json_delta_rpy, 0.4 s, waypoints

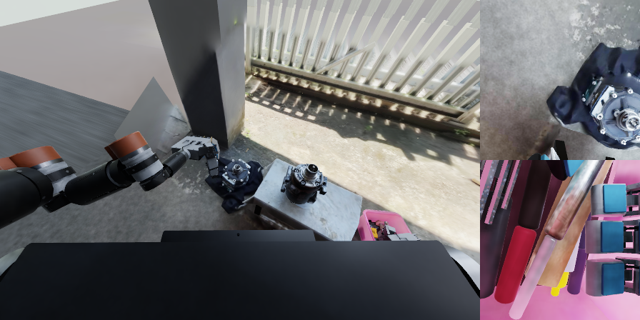R 275 -767 56, -16 -7 -99, 44 89 -13, 11, tips -98 -69 133, -89 -96 125, -59 -103 113, -33 -118 109. L 520 116 399, -32 -3 -95, 90 31 -31, 109, tips -102 46 144, -137 175 141, -108 191 140, -76 201 139. Base. Camera 129 -2 963, 61 -1 -79, -1 -100 0

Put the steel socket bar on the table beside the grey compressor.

{"right": {"position": {"x": 0.0, "y": 0.3, "z": -0.2}, "grip": 0.00, "thumb": {"thumb_x": 0.0, "thumb_y": 0.1, "thumb_z": 0.0}, "index": {"index_x": -0.1, "index_y": -0.1, "index_z": 0.1}, "middle": {"middle_x": 9.8, "middle_y": 18.3, "middle_z": -27.1}, "ring": {"ring_x": 8.6, "ring_y": 18.1, "ring_z": -28.0}}, "left": {"position": {"x": 0.0, "y": 0.0, "z": -0.1}, "grip": 0.78, "thumb": {"thumb_x": 0.1, "thumb_y": 0.3, "thumb_z": -0.1}, "index": {"index_x": 0.5, "index_y": -0.7, "index_z": 0.2}, "ring": {"ring_x": 0.5, "ring_y": -0.8, "ring_z": 0.1}}}
